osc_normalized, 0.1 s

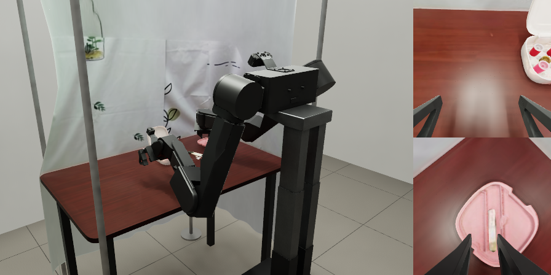R 613 -181 45, 36 -35 -86, -69 -72 1, 31. L 465 245 85, 77 0 -64, 0 -100 0, 97. Camera -768 982 699, 72 -61 -34, -65 -76 0

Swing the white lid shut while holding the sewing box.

[-0.001, 0.004, -0.002, 0.000, 0.000, 0.000, 0.35, 0.000, 0.000, 0.000, 0.000, 0.000, 0.000, -1.00]
